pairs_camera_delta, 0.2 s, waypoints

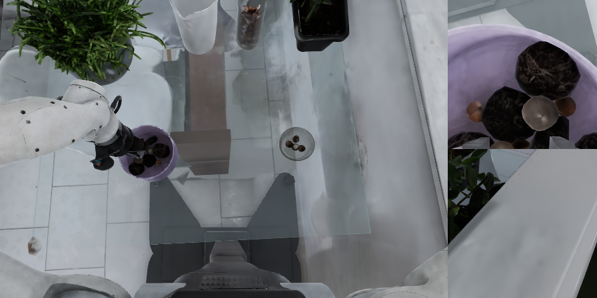R 516 -295 523, -40 -58 71, 87 -49 10, 80. L -241 11 774, 9 35 93, -96 -21 17, 29. Camera 855, 0 -22 -97

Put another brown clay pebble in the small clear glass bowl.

R: grip=+1 | L: position x=-6 y=+0 z=-1 rotation rx=-0.5 ry=-0.4 rz=+0.6 grip=+1
